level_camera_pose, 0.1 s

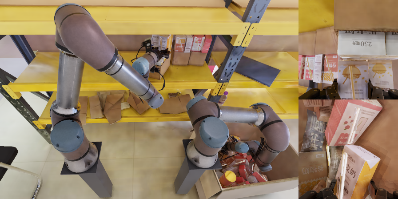R 675 1303 666, -7 87 50, -4 -50 87, 60. L 93 478 879, 42 16 89, -90 0 43, 51. Camera 660, 1 73 69, 100 -2 0
R669826416493587550496450587060 L523619470542516589410500543051

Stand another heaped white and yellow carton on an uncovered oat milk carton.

R668825413494588547493452588061 L523619470542516589410500543064
